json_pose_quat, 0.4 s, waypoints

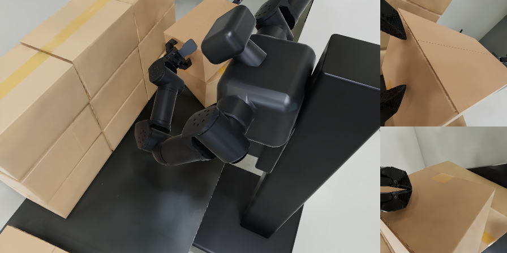R 303 -693 367, 53 35 -77, -2 92 40, 0. L 396 -331 344, 18 -88 -44, -76 16 -63, 85. Camera -87 583 1229, 25 -50 -83, -90 -43 -1
{"right": {"position": [0.303, -0.693, 0.367], "rotation": [0.271, 0.044, 0.941, 0.198], "gripper": 0.000}, "left": {"position": [0.396, -0.331, 0.344], "rotation": [0.155, 0.403, -0.745, 0.508], "gripper": 0.085}}

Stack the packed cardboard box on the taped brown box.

{"right": {"position": [0.311, -0.682, 0.347], "rotation": [0.270, 0.035, 0.937, 0.218]}, "left": {"position": [0.385, -0.346, 0.342], "rotation": [0.165, 0.391, -0.743, 0.517], "gripper": 0.081}}
